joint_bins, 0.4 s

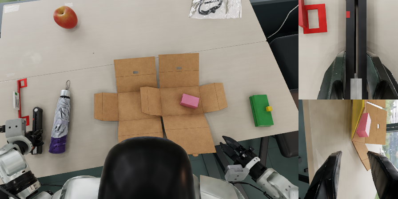R joints 50 -58 -27 -2 -40 -62 -15, 127 -246 65, 72 54 -43, 50 3 87, 33. L joints 14 48 48 -5 -9 64 -51, 164 412 13, 57 9 -82, 17 -99 1, 22. Camera 76 3 671, 31 0 -95, 0 -100 0

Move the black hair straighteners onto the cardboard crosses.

127 128 128 129 128 128 128 106 128 128 128 128 128 128 128 0
